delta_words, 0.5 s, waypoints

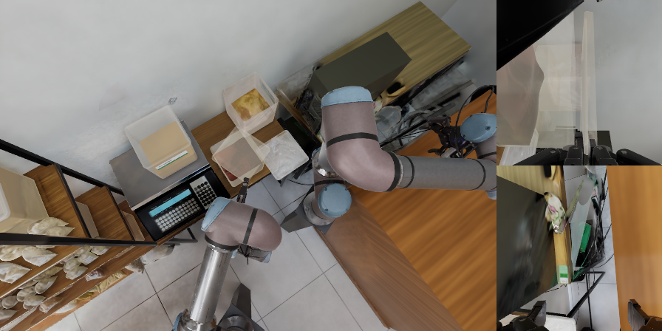R 655 890 373, -27 91 31, 41 40 -82, 88. L -8 1104 267, 26 0 97, 3 -100 -1, 8. Camera 1268, 0 96 29, 100 0 0

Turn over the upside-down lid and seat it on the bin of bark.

R right 0 tipaway 0 L left 1 up 33 near 2 tipaway 10 ccw 3 tipleft 24 close 8
